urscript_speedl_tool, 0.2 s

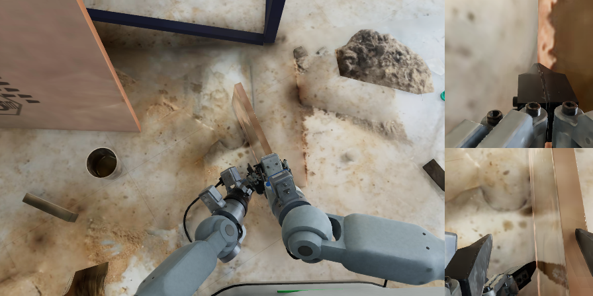R 97 984 196, -21 76 61, 92 -6 39, 60. L 104 1116 198, 40 65 65, 65 -70 29, 0. Camera 1125, 0 97 23, 100 0 0

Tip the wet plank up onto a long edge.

speedl(in_tool([0.003, -0.026, -0.001, 0.00, 0.00, 0.00]), a=5) # right
rq_move(108) # right
speedl(in_tool([0.000, 0.000, 0.000, 0.00, 0.00, 0.00]), a=5) # left
rq_move(255) # left
